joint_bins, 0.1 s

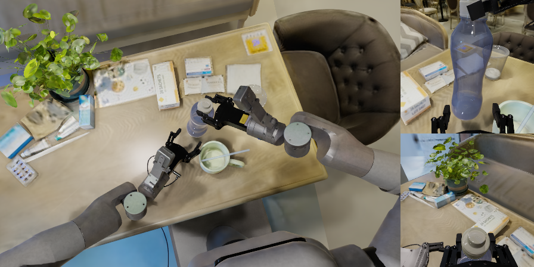R joints 28 52 -49 -124 62 25 -12, 438 -24 267, 65 69 -33, 72 -70 -4, 41. L joints -70 57 123 -113 -61 -22 19, 395 45 132, 63 -73 -28, -76 -65 0, 69. Camera 187 62 1028, 23 -6 -97, -26 -96 0

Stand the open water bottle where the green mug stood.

137 126 116 127 134 129 114 0 128 128 128 128 128 128 128 255
